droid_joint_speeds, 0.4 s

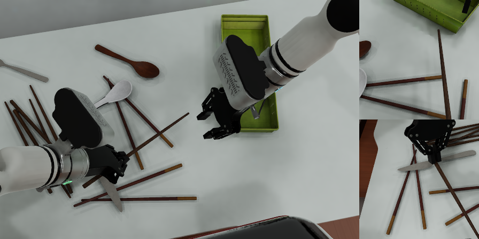R joints 42 91 -108 -76 81 81 -62, 345 -78 141, -2 50 -87, 100 6 1, 32. L joints -49 -70 157 99 -72 -30 1, 331 93 101, 21 -45 -87, -91 -42 0, 6. Camera 110 33 781, 37 -9 -92, -24 -97 0

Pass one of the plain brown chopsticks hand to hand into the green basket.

[0.00, 0.00, 0.00, 0.00, 0.00, 0.00, 0.00, 0.49, -0.24, -0.14, 0.00, -0.33, -0.76, -0.10, 0.94, 1.00]
